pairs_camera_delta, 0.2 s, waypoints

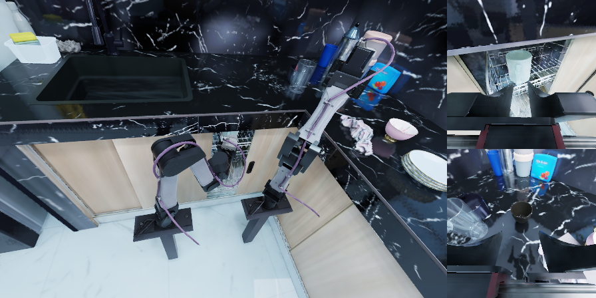R 478 -252 740, 57 -37 74, 79 50 -35, 87. L 23 -27 866, 19 -80 57, 98 21 -3, 33. Camera 416, 11 -68 -72

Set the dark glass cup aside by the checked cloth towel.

R: position x=+5 y=+0 z=+10 rotation rx=-0.3 ry=+0.2 rz=+0.0 grip=+1 | L: position x=+0 y=+0 z=+0 rotation rx=+0.0 ry=+0.0 rz=-0.1 grip=+1
